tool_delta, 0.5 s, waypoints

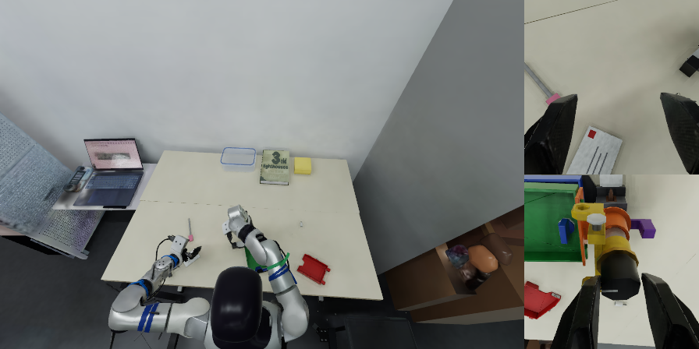R -70 873 388, 23 97 9, -26 -3 96, 27. L -311 906 335, 38 57 73, 89 0 -46, 59. Camera 1021, -2 79 62, 100 2 0

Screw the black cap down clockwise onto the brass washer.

R499500500499500501511 L501501501500499500501
